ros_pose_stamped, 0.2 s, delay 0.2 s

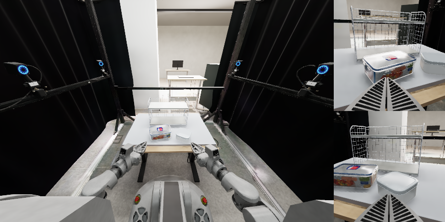R 328 -143 105, 91 33 -26, 34 -94 0, 0. L 329 179 106, 91 -33 -25, -35 -94 0, 0. Base. Camera -123 26 621, 87 1 -49, 1 -100 0
right_pose: {position: {x: 0.3278, y: -0.1430, z: 0.1052}, orientation: {x: -0.782, y: -0.135, z: -0.600, w: 0.106}}
right_gripper: {position: 0.0000}
left_pose: {position: {x: 0.3289, y: 0.1787, z: 0.1056}, orientation: {x: 0.780, y: -0.139, z: 0.601, w: 0.107}}
left_gripper: {position: 0.0000}
base: {forward: 0.0000, left: 0.0000, turn_left: 0.000}

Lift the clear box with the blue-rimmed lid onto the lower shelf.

right_pose: {position: {x: 0.3279, y: -0.1428, z: 0.1053}, orientation: {x: -0.782, y: -0.135, z: -0.600, w: 0.106}}
left_pose: {position: {x: 0.3290, y: 0.1786, z: 0.1057}, orientation: {x: 0.780, y: -0.139, z: 0.601, w: 0.107}}
base: {forward: 0.0198, left: 0.0017, turn_left: 0.000}
